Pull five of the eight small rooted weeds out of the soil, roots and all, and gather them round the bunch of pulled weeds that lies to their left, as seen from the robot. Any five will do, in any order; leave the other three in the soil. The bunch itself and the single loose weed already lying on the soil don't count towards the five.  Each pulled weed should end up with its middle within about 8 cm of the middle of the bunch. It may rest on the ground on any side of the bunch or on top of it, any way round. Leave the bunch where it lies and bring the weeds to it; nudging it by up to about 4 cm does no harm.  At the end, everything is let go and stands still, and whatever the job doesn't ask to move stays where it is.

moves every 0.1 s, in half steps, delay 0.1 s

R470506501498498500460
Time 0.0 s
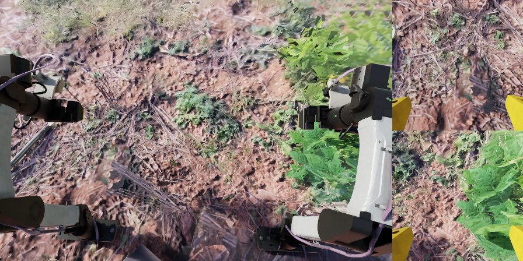C556 R595636350504588547600500492095 L399636361501588547600501497095

R440512499496498500460
R416516499494496500463
R416512495496502500483
R426508493498508500491
R430514493500510500500
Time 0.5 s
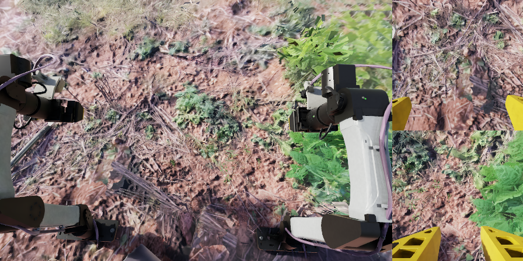C556 R581639351500590543600499500039 L399636361501588547600501497095

R430518495500510500500
R432520497500510500500
R434524501500510500500
R436534503500512500500
R438544507498510498500
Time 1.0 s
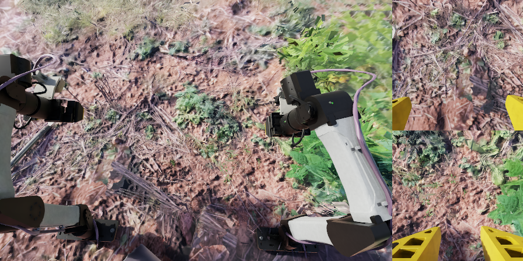C556 R564644349500592540600499502039 L399636361501588547600501497095

R440554509498510498500
R442556511500510500500
R444556511500508500500
R446558513502506500500
R448564515502506500500
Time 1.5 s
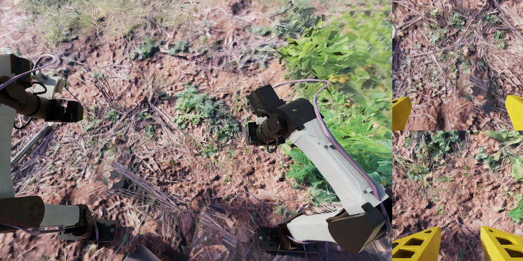C556 R551656348501593536600498502039 L399636361501588547600501497095

R450566513
R450568515502504502500
R452566515502504502500
R454564515
R466544513
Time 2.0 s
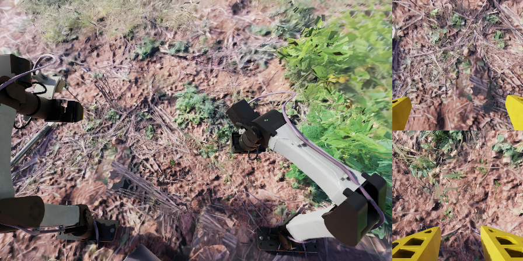C556 R542671348501594533600498503039 L399636361501588547600501497095

R472536512504504500500
R476530512
R478532510502502500500
R482534506
R486526504
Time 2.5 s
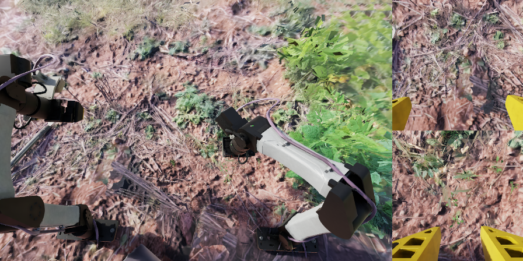C556 R536678349500594533600499503039 L399636361501588547600501497095

R486522502
R486520502
R488520502500500498500
R490520502
R492520502
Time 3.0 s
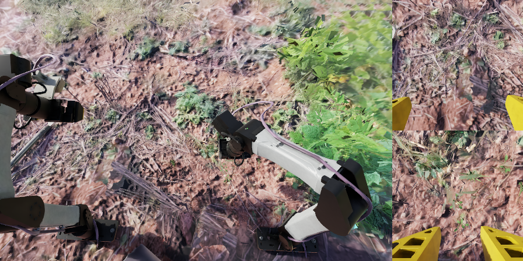C556 R534682350499594533600500503039 L399636361501588547600501497095

R494516500
R498510498
R500506498
R500506498
R502506498
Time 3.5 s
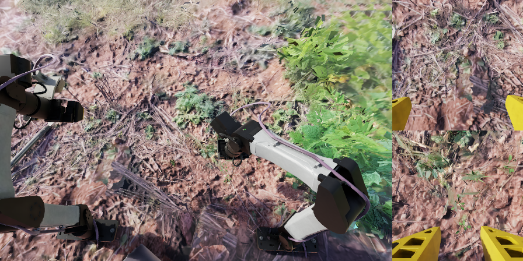C556 R533683350499594533600500503039 L399636361501588547600501497095

R502506498
R502506498
R502504500
hold
hold
hold
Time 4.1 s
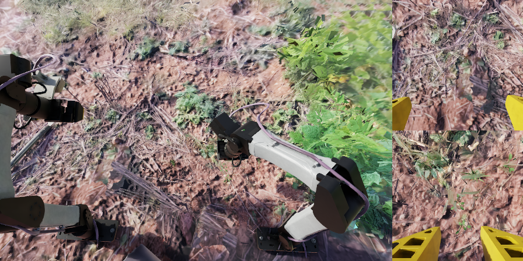C556 R533684350500594533600499503039 L399636361501588547600501497095

hold
hold
R498530500
R496560502
R496572502
R490576508
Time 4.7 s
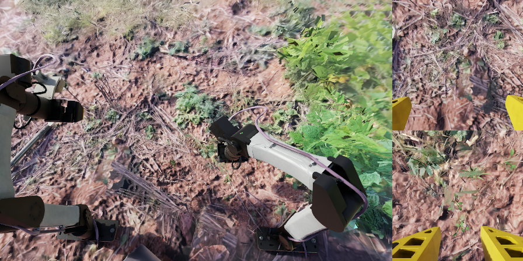C556 R534690349502595531600497503039 L399636361501588547600501497095

R482570516506500506500
R480562518506500506500
R482562518506500506500
R482556518508500508500
R486552516508500508500
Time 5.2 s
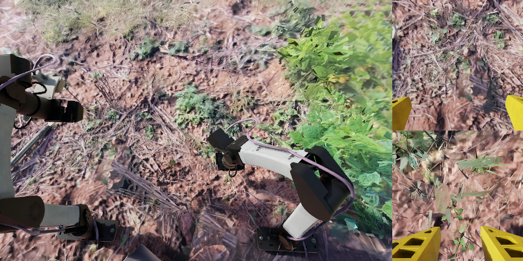C556 R534706348503595530600496503039 L399636361501588547600501497095

R486542514506500506500
R484524516506500506500
R486518514506500506500
R490518510506500506500
R494520506
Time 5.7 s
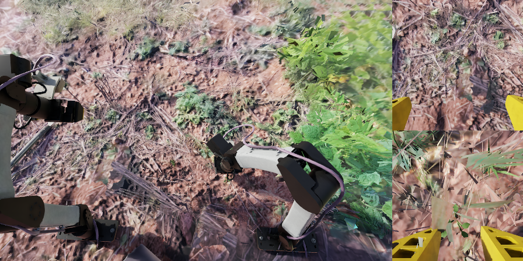C556 R533714350502595531600497502039 L399636361501588547600501497095

R494520506
R492516506
R492516506
R494516504
R496512504
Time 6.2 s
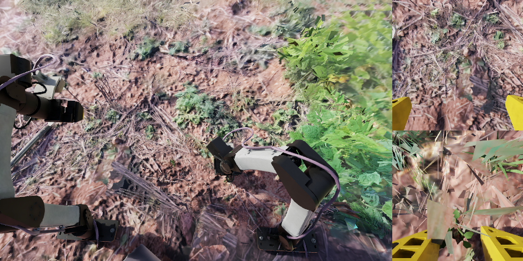C556 R532718350501595532600498502039 L399636361501588547600501497095

R496506504
R496502504
R496500504
hold
hold
